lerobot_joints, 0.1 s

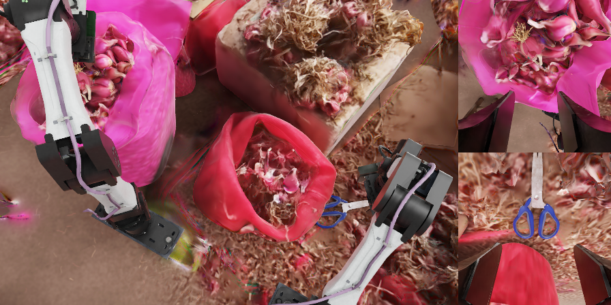R joints -4 144 77 -17 5 46, 387 -248 138, 10 -10 -99, -77 -63 -1, 87. L joints 45 91 103 -81 -1 18, 206 457 566, 24 26 -94, 47 -87 -12, 49. Camera -68 -54 1385, 29 16 -94, 48 -88 0
{"right_j1.pos": -4.1, "right_j2.pos": 144.1, "right_j3.pos": 77.4, "right_j4.pos": -17.3, "right_j5.pos": 4.9, "right_j6.pos": 46.4, "right_grip.pos": 100, "left_j1.pos": 45.1, "left_j2.pos": 91.2, "left_j3.pos": 103.3, "left_j4.pos": -81.5, "left_j5.pos": -0.8, "left_j6.pos": 18.0, "left_grip.pos": 57}

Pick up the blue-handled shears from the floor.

{"right_j1.pos": -2.3, "right_j2.pos": 151.4, "right_j3.pos": 79.5, "right_j4.pos": -12.7, "right_j5.pos": 6.7, "right_j6.pos": 49.0, "right_grip.pos": 100, "left_j1.pos": 45.1, "left_j2.pos": 91.2, "left_j3.pos": 103.3, "left_j4.pos": -81.5, "left_j5.pos": -0.8, "left_j6.pos": 18.0, "left_grip.pos": 57}
